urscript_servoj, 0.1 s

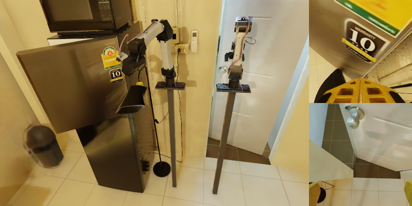R joints -8 109 52 7 -7 -8, 443 -254 1264, 65 3 -76, 5 -100 0, 94. L joints 157 95 80 -79 55 81, -209 447 1454, 36 74 -57, 93 -30 20, 0. Camera -1170 -4 1919, 79 24 -56, 23 -97 -9
servoj([-0.1449, 1.8965, 0.9158, 0.1177, -0.1227, -0.1440]) # right
rq_move(0) # right
servoj([2.7352, 1.6642, 1.3972, -1.3741, 0.9630, 1.4099]) # left
rq_move(255) # left

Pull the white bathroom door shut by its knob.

servoj([-0.1310, 2.0255, 0.9391, 0.2692, -0.1438, -0.1300]) # right
servoj([2.7169, 1.8014, 1.5127, -1.3633, 1.0611, 1.2873]) # left
